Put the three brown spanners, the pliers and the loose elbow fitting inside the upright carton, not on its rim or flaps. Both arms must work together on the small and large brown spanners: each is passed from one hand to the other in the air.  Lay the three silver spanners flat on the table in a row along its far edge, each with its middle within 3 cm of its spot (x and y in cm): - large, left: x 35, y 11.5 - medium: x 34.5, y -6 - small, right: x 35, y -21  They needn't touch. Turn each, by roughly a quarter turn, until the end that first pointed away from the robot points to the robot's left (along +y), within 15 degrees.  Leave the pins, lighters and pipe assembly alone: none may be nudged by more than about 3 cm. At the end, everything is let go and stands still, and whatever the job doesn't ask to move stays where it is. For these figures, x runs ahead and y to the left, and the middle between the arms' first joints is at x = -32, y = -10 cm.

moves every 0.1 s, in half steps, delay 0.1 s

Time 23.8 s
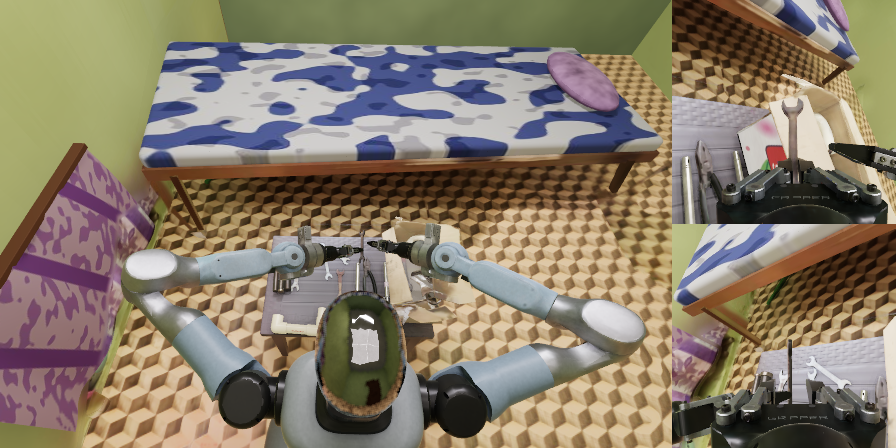C555 R535745406439559552576561520032e646676308 L529755405576552539563427473007e396679339

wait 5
R488512510
R474524520
R465532522
R466534525
R473528522
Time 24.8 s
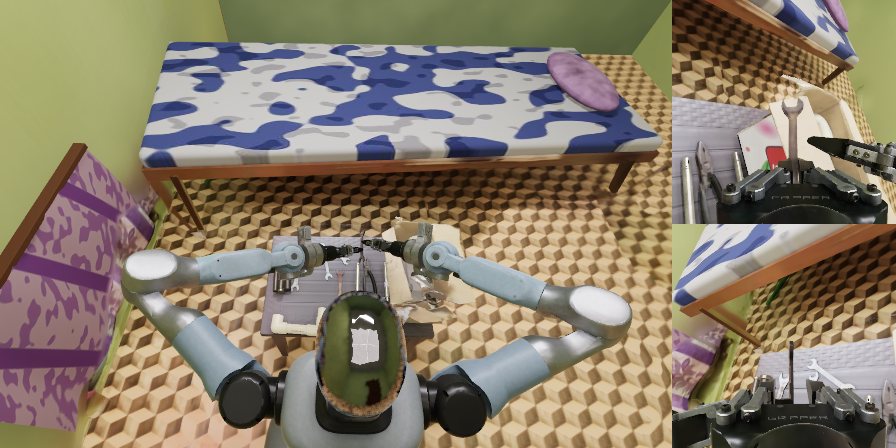C555 R530749410439559553577561520032e643675315 L529754405576552539563427473007e396680338

R479522518 Le495518497
R490512510500500500468 Le495518497
R496504503500500500468
R500500500500500500479
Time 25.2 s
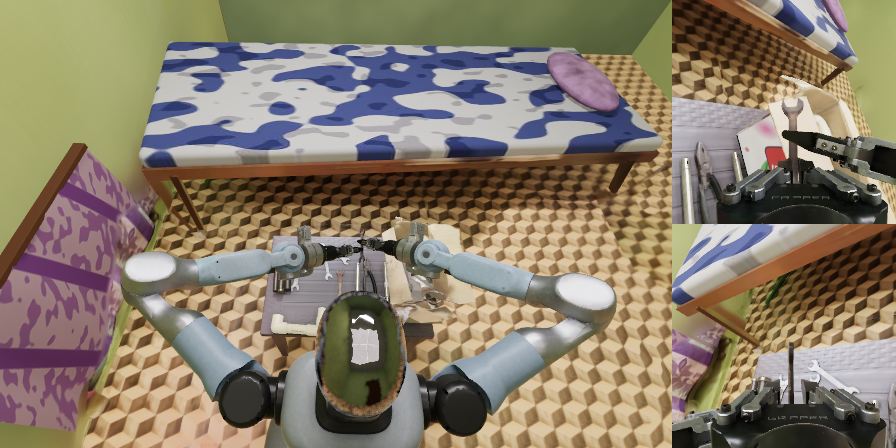C555 R527753413439559552577561520013e639675322 L529754405576551539563427473007e395681338

hold
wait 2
L500502500500500500517
L500502500500500500517
L500500500500500500515
